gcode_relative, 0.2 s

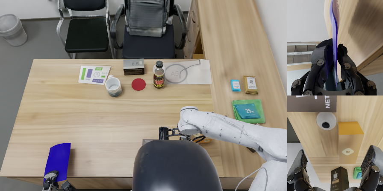R 384 -139 149, 0 -1 -100, 100 -1 0, 109. L 222 498 94, 96 11 -26, -23 -22 -95, 3. Camera 67 32 1214, 46 2 -89, 1 -100 -2

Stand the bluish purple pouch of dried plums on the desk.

T1 G91 G1 X0.0 Y0.0 Z0.0 A0.0 B0.0 C0.0 S109.5
T2 G91 G1 X17.2 Y-11.7 Z20.3 A-4.8 B4.8 C-1.6 S0.0
